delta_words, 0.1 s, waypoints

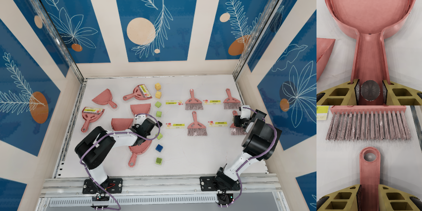R 489 956 525, 0 68 73, 100 0 1, 17. L -117 957 471, -9 71 70, 99 3 10, 23. Camera 974, -1 84 55, 100 1 0

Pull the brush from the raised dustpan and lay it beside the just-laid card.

R up 1 away 1 tipaway 0 open 21 L right 0 tipaway 0 open 27
